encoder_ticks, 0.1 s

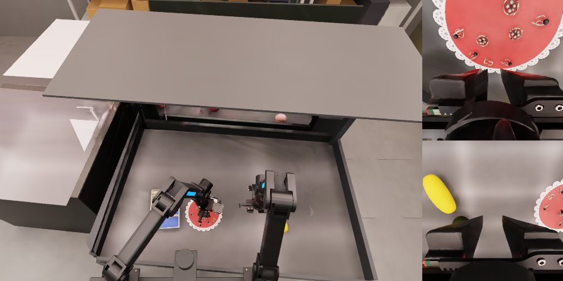R joints -8 125 54 -19 -1 -7, 298 -289 194, -2 0 -100, 1 100 0, 29. L joints -36 168 104 -20 21 71, 336 -75 59, -15 -36 -92, 95 -31 -3, 28. Camera -93 -47 1344, 57 -2 -82, -1 -100 2
1958,3473,2663,1828,2039,1972,29,1639,3954,3237,1817,2285,2860,28

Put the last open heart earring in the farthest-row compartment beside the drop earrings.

1958,3473,2663,1828,2039,1972,30,1611,3989,3264,1836,2301,2862,30
